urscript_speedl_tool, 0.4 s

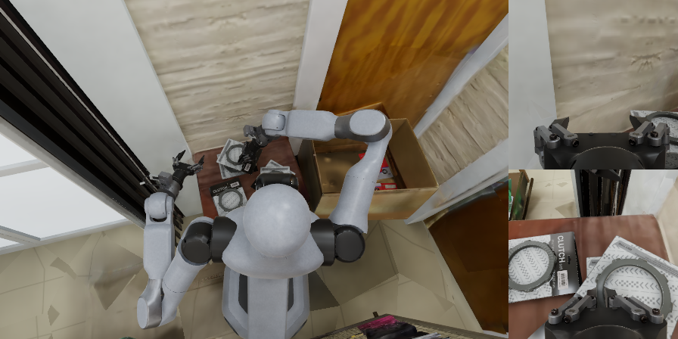R -87 1083 587, -52 85 -11, -20 0 98, 12. L -278 1010 597, 29 29 91, 96 -3 -29, 90. Camera 1165, -2 89 45, 100 2 0

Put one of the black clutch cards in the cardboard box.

speedl(in_tool([-0.017, -0.003, -0.021, 0.00, 0.00, 0.01]), a=5) # right
rq_move(255) # right
speedl(in_tool([0.000, 0.000, 0.000, 0.00, 0.00, 0.00]), a=5) # left
rq_move(0) # left
